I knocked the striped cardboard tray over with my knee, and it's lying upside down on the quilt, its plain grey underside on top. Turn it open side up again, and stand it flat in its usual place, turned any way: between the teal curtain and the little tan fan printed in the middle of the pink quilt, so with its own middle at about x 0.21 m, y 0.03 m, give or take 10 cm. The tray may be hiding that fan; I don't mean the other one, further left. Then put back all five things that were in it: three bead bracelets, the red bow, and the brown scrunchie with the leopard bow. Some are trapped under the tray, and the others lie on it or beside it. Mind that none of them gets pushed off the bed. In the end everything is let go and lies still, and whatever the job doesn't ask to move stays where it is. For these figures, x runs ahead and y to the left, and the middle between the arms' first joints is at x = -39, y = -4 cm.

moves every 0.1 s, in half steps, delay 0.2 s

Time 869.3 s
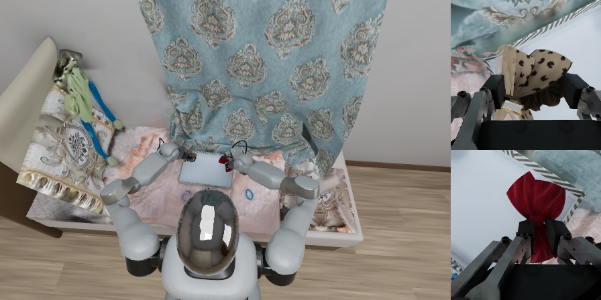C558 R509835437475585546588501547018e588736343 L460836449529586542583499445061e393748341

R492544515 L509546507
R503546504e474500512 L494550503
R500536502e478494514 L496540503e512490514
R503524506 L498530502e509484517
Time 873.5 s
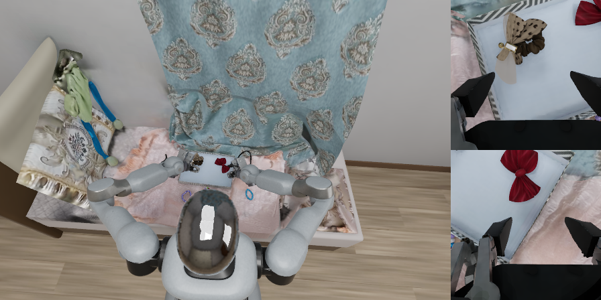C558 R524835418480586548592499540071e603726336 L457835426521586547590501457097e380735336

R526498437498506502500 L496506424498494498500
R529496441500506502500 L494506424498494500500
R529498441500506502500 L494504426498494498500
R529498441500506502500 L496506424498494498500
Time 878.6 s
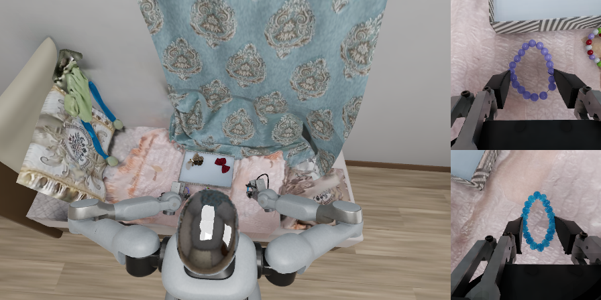C558 R546836392486585550596500527041e622726312 L449837387509586551598501482057e368737317

R503502495
hold
R501502496
R504502497
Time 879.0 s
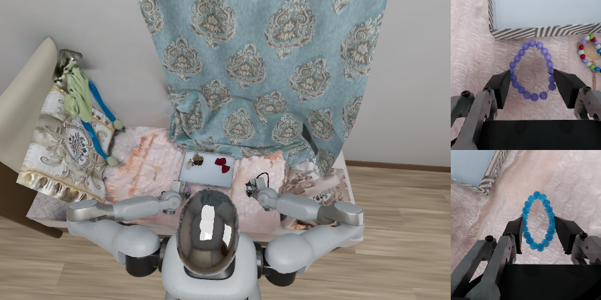C558 R546836391486586550596501527041e621727313 L449837387509586550598501482057e368737318

R502502498
hold
hold
R502502498
R502502498
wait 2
R478500512 L506498525
R454498526 L511496553500504500490
R436496533500496500490 L510490573
R441496536 L504492574502502500490
R443494538502498500490 L508494572
R443494536502496500490e465526534 L504496572502502502490
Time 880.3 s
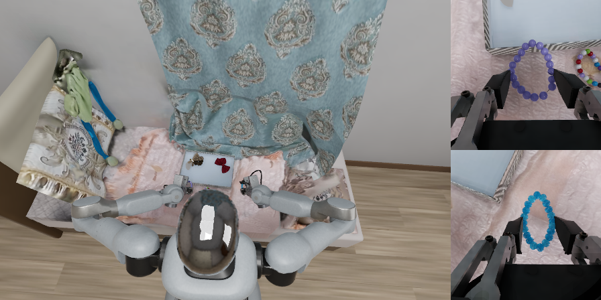C558 R535836396486586549596500528041e616730319 L453836397511586550598500478057e371739322

R445496535e463526532 L508494574502504502490
R443498536500498500490 L506494572
R443498534 L503504570500502500490
R445496535500498500490 L503518566500504500490
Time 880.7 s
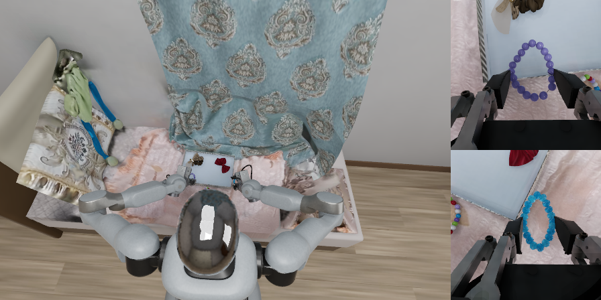C558 R523835403484586549595500531041e608735327 L456835411512586550597500476057e376740328

R445496537500496500490 L496542547
R445496537 L492560526
R443496538502498502490 L491574506
R443496538 L490574500
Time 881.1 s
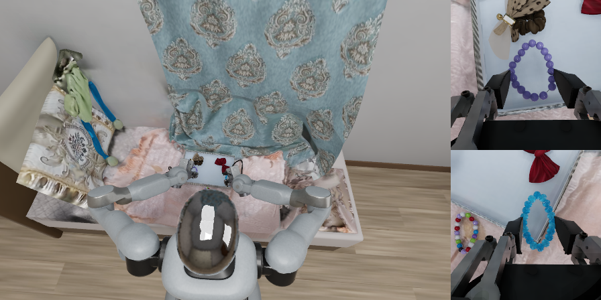C558 R511835409483586548594500533041e599738334 L458842420514585550596500473057e381743333

R449508535500498500490 L490546500498498502524
R451518534500496500490 L490520500498498500524
R469536523 L494504503500498500521
R490544512e470508513 L494500503500498500507
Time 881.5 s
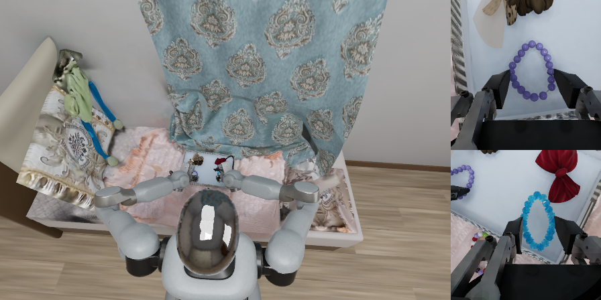C558 R499836416481586548594501535041e590740340 L458851420513586549596500474073e384746334

R500546502e477506510 L494500501
R500536502 L496500503
R501526504 L496502503
R502524502 L496502501
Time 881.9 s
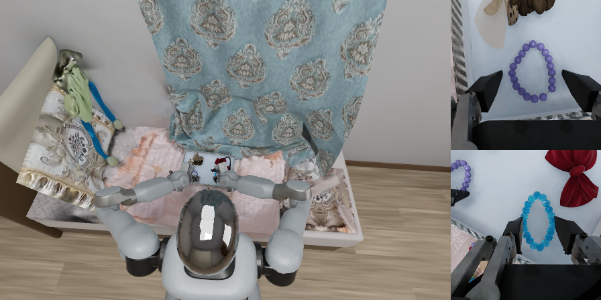C558 R498844417481586548594500535041e585742342 L457851420513586549597500474080e384746334

R502520500 L496500501
R500516500
R500516500 Le499490508
R498516502 Le499488508
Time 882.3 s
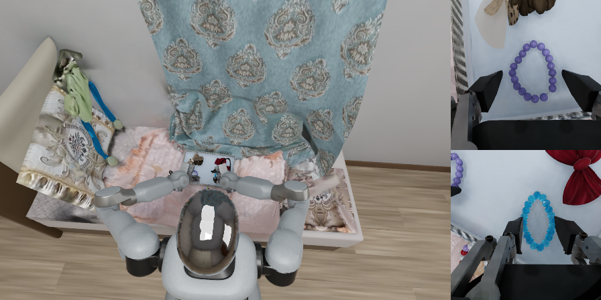C558 R498848417482586548594500535041e583744342 L457851420513586549597500474080e384746334

R500514500 L496500503
R500508500500500500524 L496500503
R500504500500500500524 L496500503
R500504500500500500521
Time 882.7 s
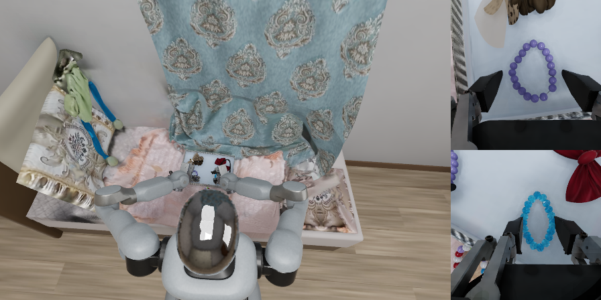C558 R498850417482586548594500535042e582744342 L457851420513586549597500475080e384745335

R500502500500500500507
hold
hold
hold
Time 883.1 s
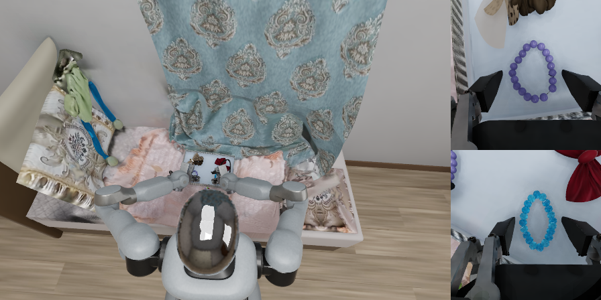C558 R498850418482586548594500535064e583744342 L457851420513586549597500475080e383744335

hold
R501482496 L497480494
R502462489 L496462488
R500424490 L499422494
R494398489 L502390500
R484424476500504502500 L483400507504502497505
R479464457500506500500 L467430499504504497505
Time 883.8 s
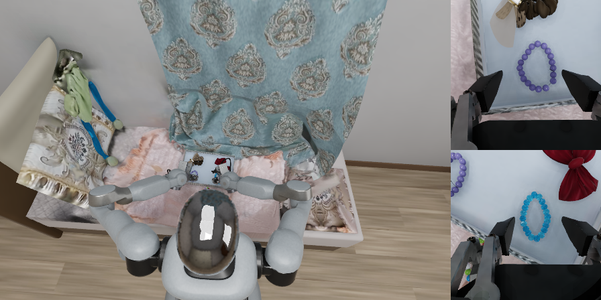C558 R499838415483586548594500534064e586741341 L454838419512587549597501476080e379739332

R480492453498506500500 L464462492
R479498447498506502500 L463464498500500500505
R478502441498508500500 L455462499
R476506429496510501500 L439458502502500500506
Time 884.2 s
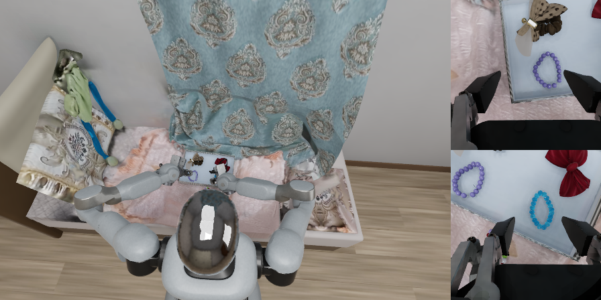C558 R497834408486586549596499529064e588741341 L446828418513586549597500474085e371731327

R475506431496510501500 L443458499e469454469
R475506435496508501500 L449462500500502500506e473458474
R479504447498506500500e491534481 L459470499500502500505
R485502456498504500500e493532481 L467476497
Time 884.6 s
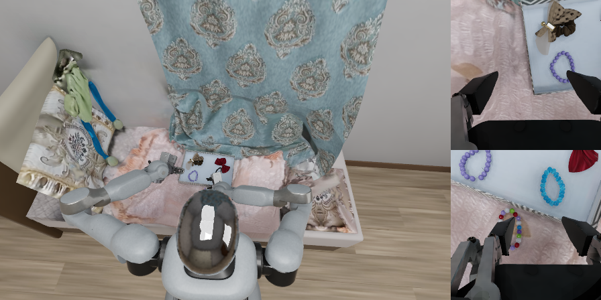C558 R493835395490587548598499522064e586746338 L433820419513586549597500475091e366725322

R490500475 L484486499
R491498483500504502500 L488486502
R493498483 L486486500e493478495
R490502475498502500500 L482484501e493474495
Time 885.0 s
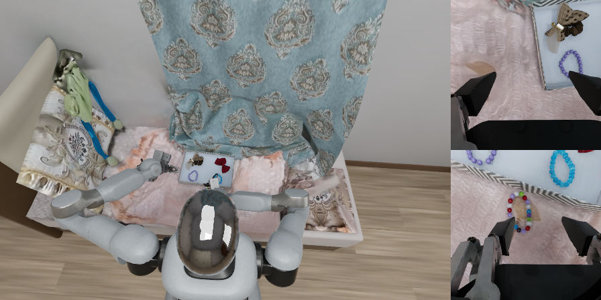C558 R491836389491587548598499519064e584751336 L428818418513586549597500474094e363721318

R493500481 L489490498
R493500485498502500500 L491492497
R495500485 L491492497
R495500485500502500500 L489492498
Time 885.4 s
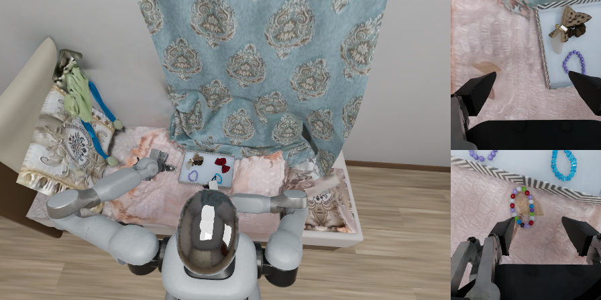C558 R490836385492588548599500517064e583752336 L425815419513586550597500475094e362718317

R495500485 L492492499
R494500489 L496494501e498482502
R497500494 L500496500e501484506
Re499492506
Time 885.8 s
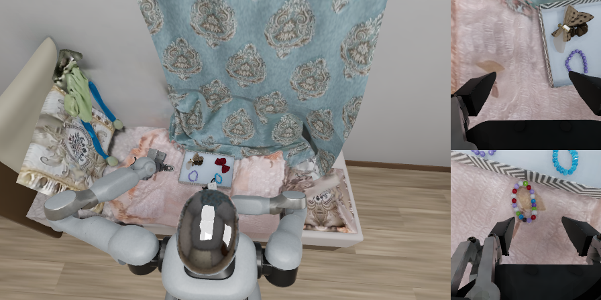C558 R489836383492588548599500516064e583753335 L423814418513586550597500474094e361716316

Re499492506 L504500497
L504500499
L504500499
L504500499
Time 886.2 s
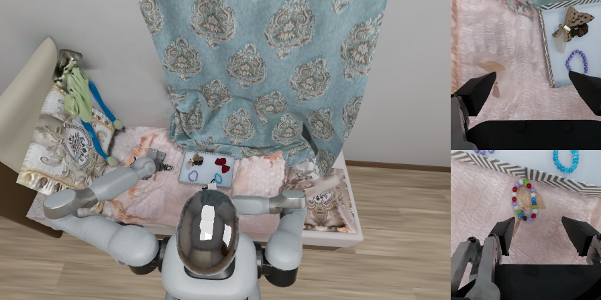C558 R489837383493588548599499516064e582752336 L422814419513586550597500474094e361715316

L504500499
L504498499
hold
R499516506500502500479
R498532514500502500479
R503544518500500500470
R505548519500500498480
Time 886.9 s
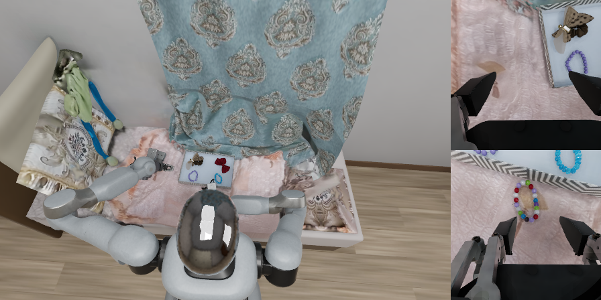C558 R488839384492588548599500516047e581753336 L422814419513586550597500474094e361715316

R505552519500502498488
R501556520
R505546517
R506532513
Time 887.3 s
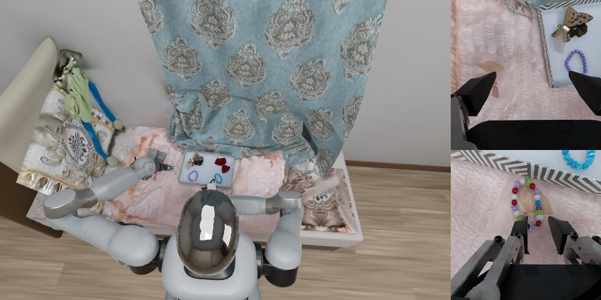C558 R487848388492588548599501516028e579755335 L423814418513586550597500474094e361715316

R504518510e496514488
R505512503e498514488
R502506500500500500472
R504504499500500498472
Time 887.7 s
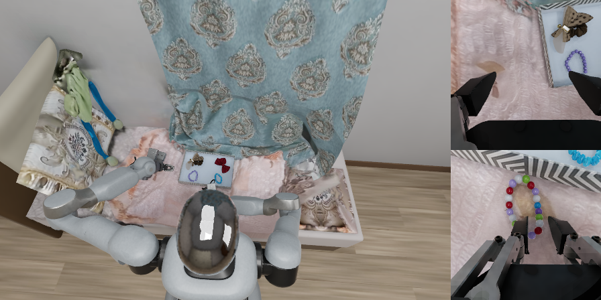C558 R487852389492587548599500516028e577757335 L423814418513586550597500474094e361715316

R504504499500500498483
R504504501500500500490
R504504501500500500491
R506504501500500498491
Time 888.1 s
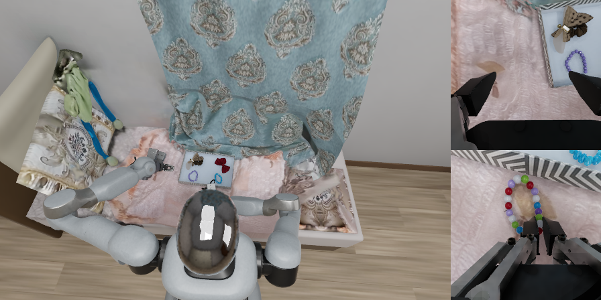C558 R487853389492587548599501516009e577758334 L423814418513586550597500474094e361715316

R506482497
R505462495
R499424496
R500396498
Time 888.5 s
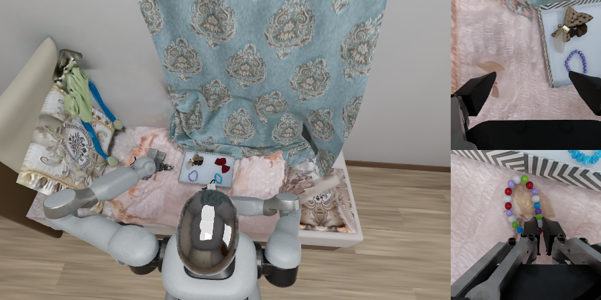C558 R488850388493588547599500516009e578757335 L423814418513586550597500474094e361715316

R496428501e516492497
R494474503e507506491
R503504495
R506502501
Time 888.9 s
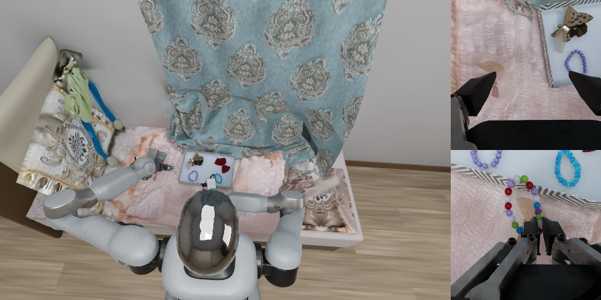C558 R487836388492588548599500516009e581754336 L423814418513586550597500474094e361715316

R507500503
R504500501
hold
hold
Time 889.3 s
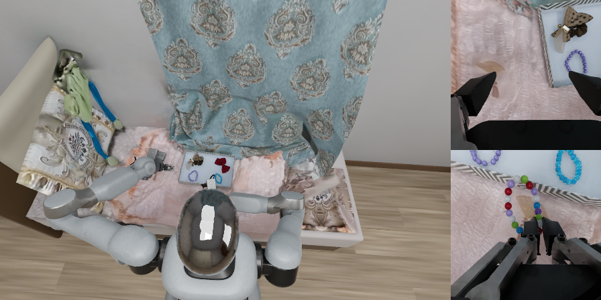C558 R487837388492588548599500516009e580754335 L423814418513586550597500474094e361715316

hold
R498498527500498500492
R492496552500494500492
R491494568500494500492
R493494568500494500492
R495494568502494500492
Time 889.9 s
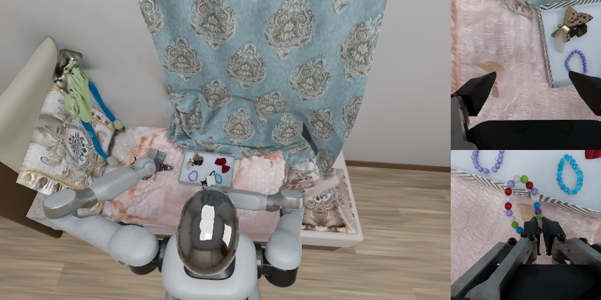C558 R486836395490588547598500520009e579753337 L423814418513586550597500474094e361715316

R495494568502494500492
R493496566500494500492
R493494568500494498492
R494508564502494498492
